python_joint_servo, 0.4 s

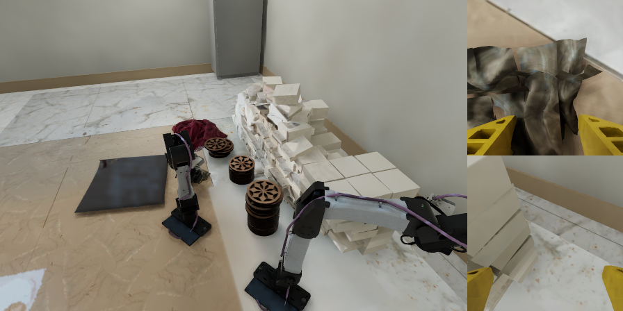R joints -65 92 94 -58 -50 -47, 271 -516 299, 84 0 -54, -2 -100 -3, 94. L joints 59 83 33 -23 31 56, 204 407 26, 57 -4 -82, -4 -100 2, 50. Camera -453 -394 919, 62 51 -60, 63 -77 -1
right.servo_j([-1.130, 1.613, 1.639, -1.014, -0.867, -0.820])
right.gripper.move(0.094)
left.servo_j([1.033, 1.450, 0.577, -0.396, 0.537, 0.980])
left.gripper.move(0.050)

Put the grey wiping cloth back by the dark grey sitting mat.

left.servo_j([1.163, 1.265, 0.843, -0.913, 0.577, 1.140])
left.gripper.move(0.094)
